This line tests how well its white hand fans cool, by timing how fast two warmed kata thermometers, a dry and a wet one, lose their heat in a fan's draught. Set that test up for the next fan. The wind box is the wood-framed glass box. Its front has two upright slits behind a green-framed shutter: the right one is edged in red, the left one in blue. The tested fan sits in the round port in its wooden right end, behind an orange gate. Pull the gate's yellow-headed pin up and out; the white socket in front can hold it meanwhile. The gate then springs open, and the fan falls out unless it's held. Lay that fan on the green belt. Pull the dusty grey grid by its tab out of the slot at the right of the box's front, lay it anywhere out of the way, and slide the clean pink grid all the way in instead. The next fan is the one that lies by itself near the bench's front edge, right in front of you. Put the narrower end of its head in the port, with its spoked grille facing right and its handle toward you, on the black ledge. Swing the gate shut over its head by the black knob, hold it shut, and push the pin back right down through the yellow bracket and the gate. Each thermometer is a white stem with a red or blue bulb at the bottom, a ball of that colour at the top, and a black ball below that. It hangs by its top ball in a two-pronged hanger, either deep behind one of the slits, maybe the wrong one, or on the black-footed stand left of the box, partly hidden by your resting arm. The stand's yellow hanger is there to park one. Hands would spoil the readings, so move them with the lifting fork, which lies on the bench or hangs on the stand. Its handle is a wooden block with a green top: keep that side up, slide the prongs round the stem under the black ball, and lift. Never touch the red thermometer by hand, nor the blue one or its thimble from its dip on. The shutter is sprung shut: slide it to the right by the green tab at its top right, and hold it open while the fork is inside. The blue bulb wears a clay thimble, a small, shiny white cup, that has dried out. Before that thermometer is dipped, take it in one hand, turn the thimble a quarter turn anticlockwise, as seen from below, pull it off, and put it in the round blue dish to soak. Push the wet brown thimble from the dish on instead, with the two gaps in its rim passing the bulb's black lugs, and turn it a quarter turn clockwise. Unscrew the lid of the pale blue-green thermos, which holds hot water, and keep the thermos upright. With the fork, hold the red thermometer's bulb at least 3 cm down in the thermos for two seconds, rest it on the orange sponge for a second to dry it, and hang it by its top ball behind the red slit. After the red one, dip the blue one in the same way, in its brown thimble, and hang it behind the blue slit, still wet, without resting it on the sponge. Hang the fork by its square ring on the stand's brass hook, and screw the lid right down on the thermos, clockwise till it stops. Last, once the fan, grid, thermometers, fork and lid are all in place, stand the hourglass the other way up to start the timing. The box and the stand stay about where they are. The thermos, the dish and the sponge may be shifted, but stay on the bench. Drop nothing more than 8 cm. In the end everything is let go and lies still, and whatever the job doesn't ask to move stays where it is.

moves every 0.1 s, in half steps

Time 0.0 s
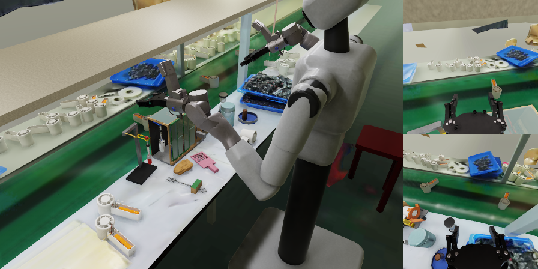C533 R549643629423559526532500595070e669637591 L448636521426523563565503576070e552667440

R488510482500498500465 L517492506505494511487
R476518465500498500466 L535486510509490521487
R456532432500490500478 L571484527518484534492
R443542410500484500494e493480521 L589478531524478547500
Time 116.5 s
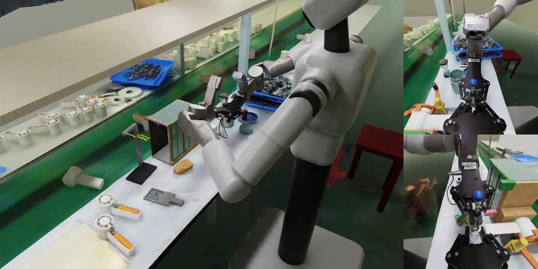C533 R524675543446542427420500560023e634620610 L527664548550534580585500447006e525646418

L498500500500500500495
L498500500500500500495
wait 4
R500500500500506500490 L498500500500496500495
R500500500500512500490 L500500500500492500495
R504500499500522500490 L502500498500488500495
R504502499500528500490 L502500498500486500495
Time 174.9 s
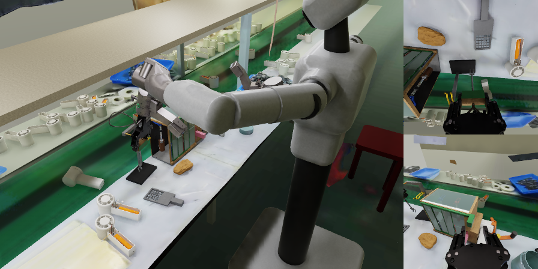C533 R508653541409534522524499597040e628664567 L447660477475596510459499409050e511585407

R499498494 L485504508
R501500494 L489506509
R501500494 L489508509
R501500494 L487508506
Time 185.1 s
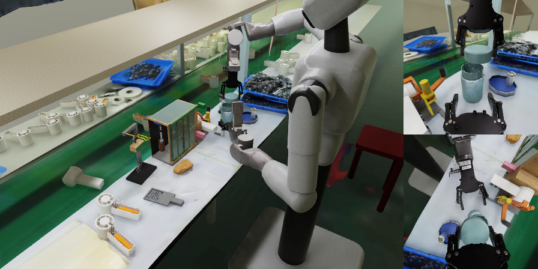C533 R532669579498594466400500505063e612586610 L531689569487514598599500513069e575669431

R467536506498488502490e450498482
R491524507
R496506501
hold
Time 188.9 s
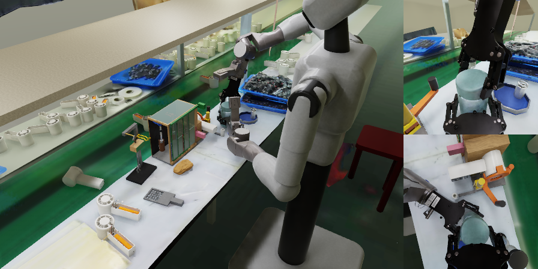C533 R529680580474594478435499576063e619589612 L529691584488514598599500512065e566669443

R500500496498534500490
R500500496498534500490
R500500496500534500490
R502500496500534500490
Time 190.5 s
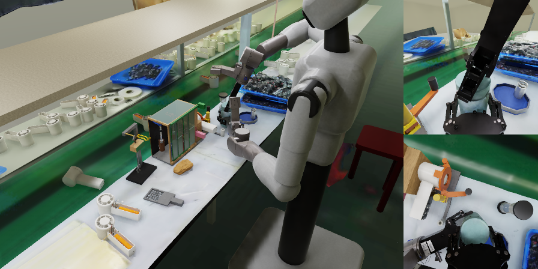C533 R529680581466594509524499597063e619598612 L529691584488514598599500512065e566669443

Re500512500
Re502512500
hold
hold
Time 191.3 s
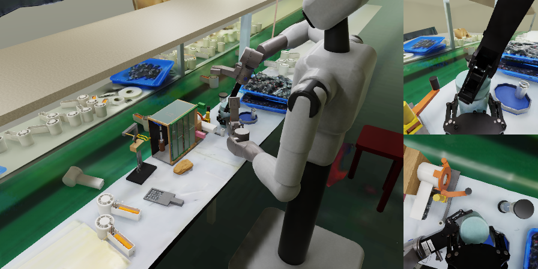C533 R529680581467594509525500597068e619599612 L529691584487514598599500513065e566669443

L504498500
L504498500
L504498500
L504500500
R498480500 L504498500500500500514
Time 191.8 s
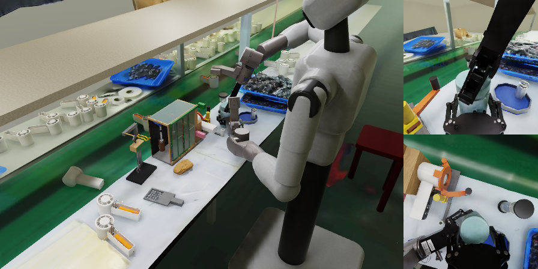C533 R529680580467594509525500597069e619599612 L529691584487514598599500513065e566669443

R498460500 L504498500500500500506
R497450508501500506500 L509496475
R498452518503500508500 L513496447e495496441
R505466543505500523494 L513500431e497494427
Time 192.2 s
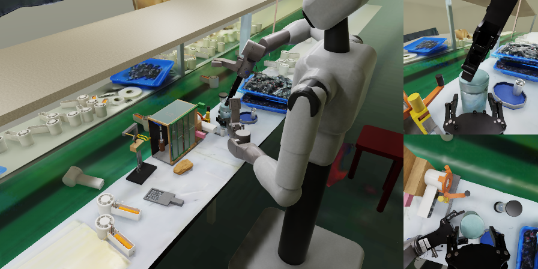C533 R529672581465593509525500597069e621596613 L529689579486513598599500514069e566669438

R506472565510500535494 L517498432
R521490577508504533492 L515500460
R523500577506506533495e608528493 L508504487
R525526576506502531500e602530487 L506504499
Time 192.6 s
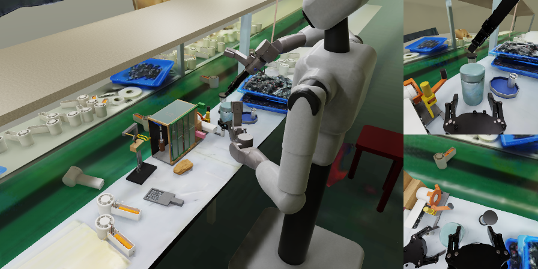C533 R529667596441579516526500597061e642600614 L530688571487513598599500514069e567668429

R527550572506496531500 L506504499
R527554558505496523500 L506504501
R528554548504498515500 L506504501
R515530524503498508500 L504504499
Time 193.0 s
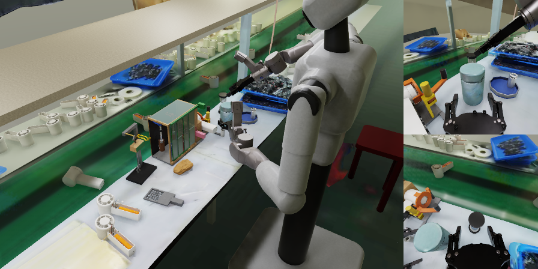C533 R532675608425563517522500598060e656603611 L530688571487513598599500514069e567668429

R513520512 L504504499
R504504502 L506504501
R502502502 L506504501
L506504501
L504504500
L504504500
L504504499
L504502499
L504502500
L504504500
L504504500
L504504500
R487518504 L504502500
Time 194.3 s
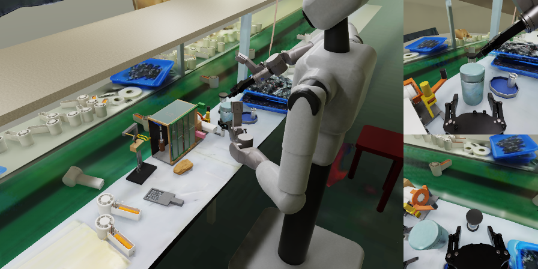C533 R533676609425564517522500598060e656603610 L530688571487513598599500513069e567668429

R474536511 L504502500
R469540508 L504502500
R469536506 L504502500
R467532504
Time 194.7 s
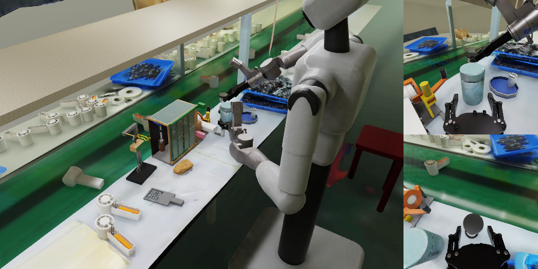C533 R527683612425563517522500598060e648606612 L530688571487513598599500513069e567668429

R469532502
R482520500498500498494
R494508497498500498494
R498500498498500500488
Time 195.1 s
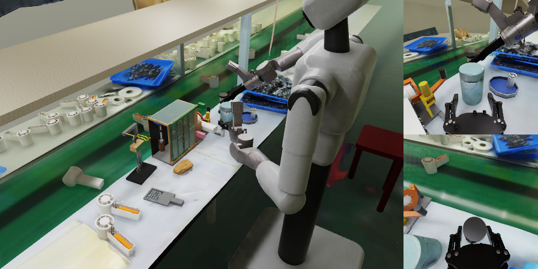C533 R524687612425564517522500598053e644608613 L531689571487514598599500513069e567668429

R498498498500500500488
R498498500500500500488
R498498500500500502488
R498498500500500502488
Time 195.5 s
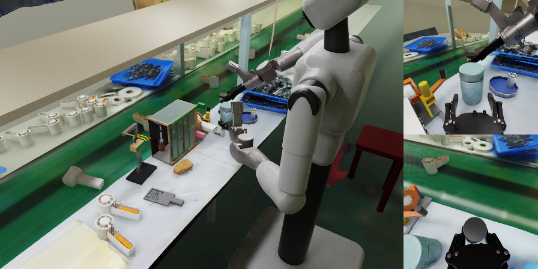C533 R524687612425564517522500598037e644608613 L531689571487514598599500513069e567668429

R498500500500500500488
R500500500500500500488
R500500500500500500494
R500500500500500500494
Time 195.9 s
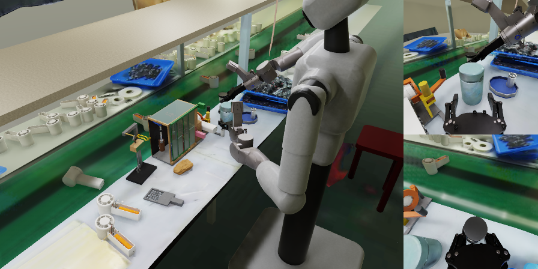C533 R524687612425564517522500598035e644608613 L531689571487514598599500513069e567668429

R500500500500500500494
R500500500500500500504
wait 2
R498476500498502502500 L505490491503500488494
R496454498 L510478483507498477494
R483436492486508514500 L516458470513496459500
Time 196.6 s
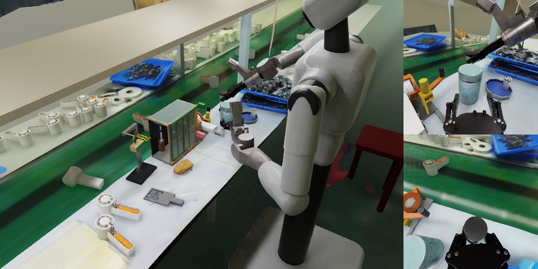C533 R524682611425564516524503597035e646607612 L533686569488512599598486513065e570668427

R471434486472514527500 L521448460519496448500
R466448482461522535500 L524442457520496440500
R461462477454526543500 L524440455520496436500
R463470471450524544500 L522438456520494436500
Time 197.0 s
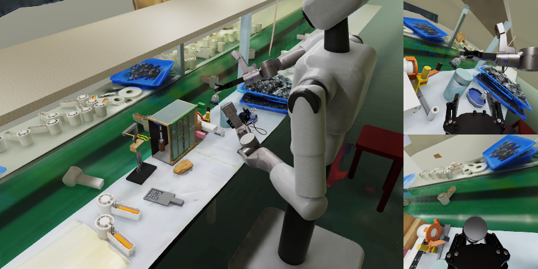C533 R516671608411544514533539586035e647609612 L539674560490502599581442510064e581665421

R468474470450524544500 L521442458516494434500
R475476473452522544500e493552489 L514450468515498431500
R482480468450518546500e492560485 L507454473512498433500
R502480468446516546500 L492462487505500440500
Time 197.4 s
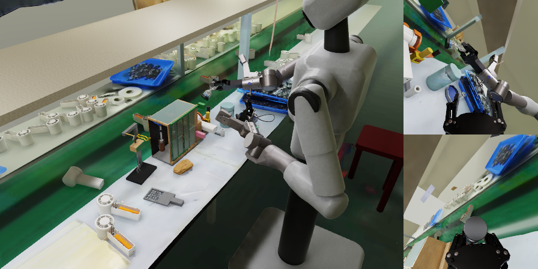C533 R511663603403517517523577559035e646618610 L543665555490499599542409504064e592663421

R513478461446512544500 L480466498503502446500
R530466453441506539500 L447446518497502459500e475524555
R541458443435498534500 L423428535492504469500e437538581
R549450446438494529500e559520477 L412412543493504489500
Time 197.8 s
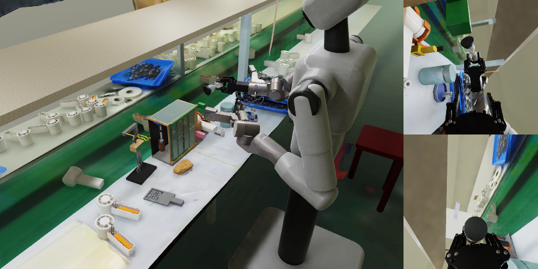C533 R516657595402498517502597524035e649623607 L536658558494506600513401507064e591666431

R551450444441492523500e575532463 L408414545494502501500
R543462459454494516500 L427434537496500503500e400516560
R536478470466496512500 L444448527498500504500e402506526
R520490486481498506500 L472480513
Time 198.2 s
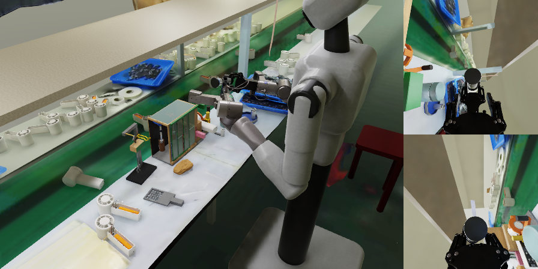C533 R525648586402489514488599490035e662629600 L521644566495510599512401511064e573670444

R507500495492500501500 L487490504
hold
hold
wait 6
L498504520498498500500
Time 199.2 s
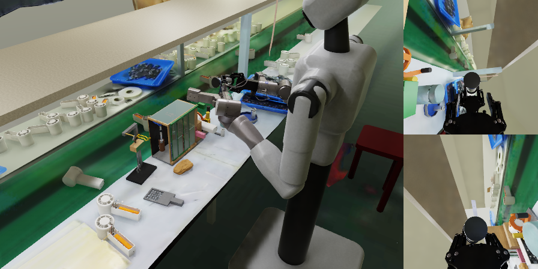C533 R525648585402489514488598488035e663630599 L520644566495511599513402512064e570670445

L493506541498496500500
L498502552e458496515
L499502554e445496507
L500508548
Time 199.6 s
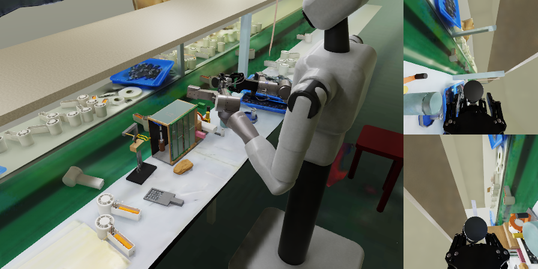C533 R525648585402489514488598488035e663630599 L519646576493512599513402513064e563669448

L500504546
L500500528500500500494e471494508
L501496510500500500494e476496495
L500500500500500502488
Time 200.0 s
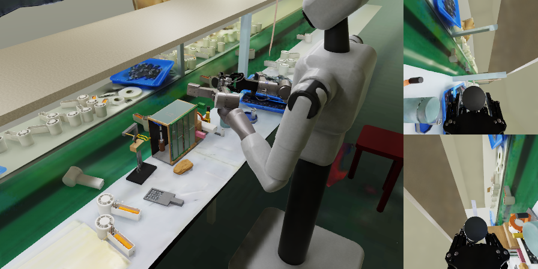C533 R525648585402489514488598488035e663630599 L519646581493512599513402513059e559668450

L502500500500500502488
L502500500500500500488
L502500500500500500488
L500498500500500500488
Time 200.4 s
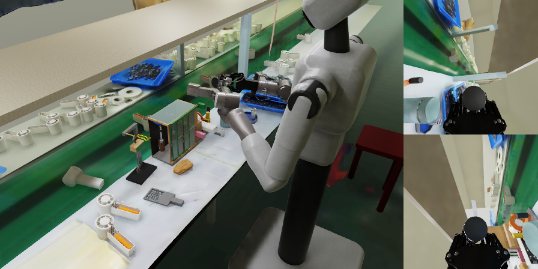C533 R525648585402489514488598488035e663630599 L519646581493512599513402513040e559668450

L500498500500500500488
L500498500500500500488
L500498500500500500488
L500500500500500500494
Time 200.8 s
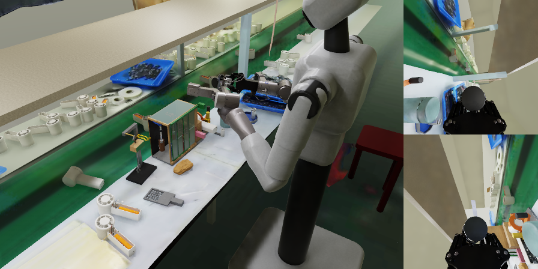C533 R525648585402490514488598488035e663630599 L519646581493512599513402513037e559668450

L500500500500500500494
L500498500500500500494
L500498500500500500504
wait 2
R500500500500500500527
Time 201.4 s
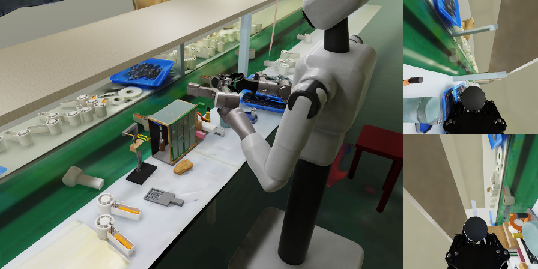C533 R525648585402490514488598488035e663630599 L519646581493512599513402513037e559668450

R500500500500500500527
R500500498500500500518
R500502500
R500502500
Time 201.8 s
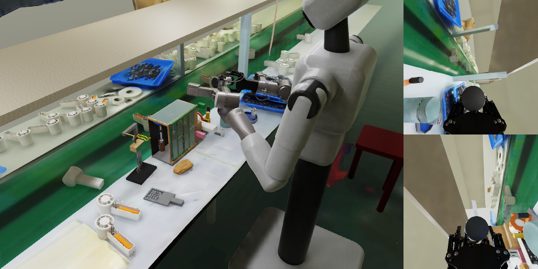C533 R525647585402489514487598488060e664630599 L519646581493513599513402514037e559668450

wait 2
R521504497
R541506493
R560512491 Le472496480
R566514490 Le465494477
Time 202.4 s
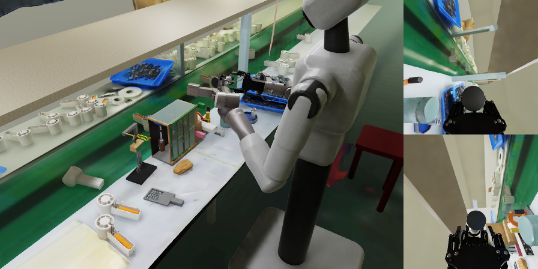C533 R534647584402488515486598488060e669626598 L518646581493512599512402513037e557668449

R547514508499506496500
R527512526499514494500
R528506548499516496500
R537504561499512496500 Le476494485
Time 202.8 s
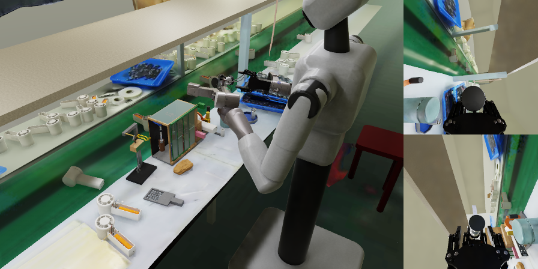C533 R540648589403489522487598489060e675624595 L519646581493513599513402513037e555667448

R552508569500506496500 L505506509499506512500e460488485
R560508568500498498500 L508516515495512526500
R549514546500488498500e549478462 L513530528489522539500
R533518524500482498500e530492471 L513536538486528551500
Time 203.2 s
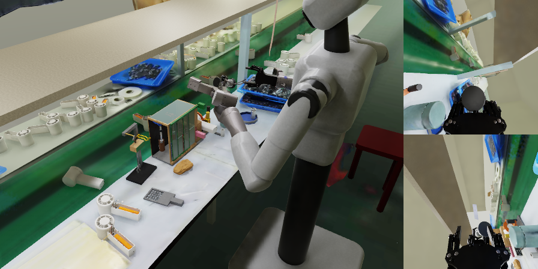C533 R549647600402489518487598488060e686618588 L521648584500514599530406514037e546665447

R518514514500492498500 L510540546485530559500
R507508511 L514542550484534561500
Re512530469 L513546556480534560500
Re513540459 L509546560480532562500
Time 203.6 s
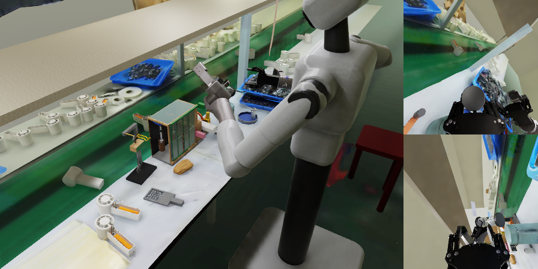C533 R551650602401490514489599488060e688621584 L524658596514531594574434510037e529654456

R501496506 L509544560482534562500
R500496504 L509550558480536562500
Re506532468 L503556555478536562500
Re507540457 L502560551478536560500
